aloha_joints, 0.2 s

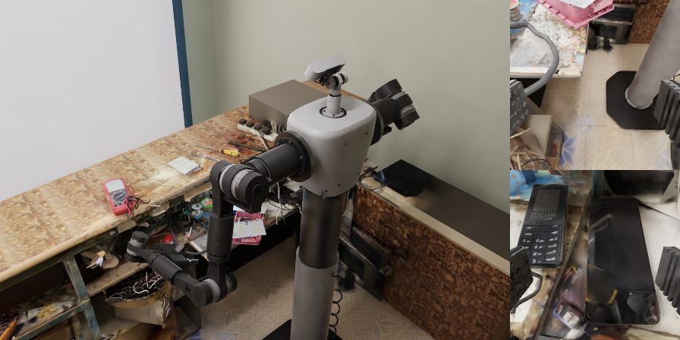R joints -49 61 -19 -99 -22 67 107, 406 -288 59, 76 14 -63, 18 -98 0, 76. L joints -79 -73 77 -98 -75 97 94, 326 420 115, 2 -83 -55, -100 -3 0, 79. Camera -866 1068 1458, 63 -53 -56, -64 -77 0
[-1.376, -1.266, 1.347, -1.711, -1.313, 1.689, 1.640, 0.98, -0.856, 1.059, -0.333, -1.727, -0.388, 1.171, 1.869, 0.95]

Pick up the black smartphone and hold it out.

[-1.380, -1.263, 1.345, -1.706, -1.316, 1.691, 1.639, 0.98, -0.865, 1.021, -0.348, -1.723, -0.408, 1.150, 1.897, 1.00]
